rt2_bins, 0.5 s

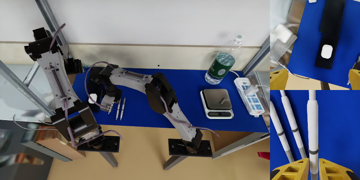R 221 176 64, 1 3 -100, 23 97 4, 11. L 241 353 278, 39 10 -91, 26 -97 0, 76. Camera -198 32 828, 54 3 -84, 5 -100 -1

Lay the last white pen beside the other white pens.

0 128 127 118 128 128 144 242 128 128 128 128 128 128 46
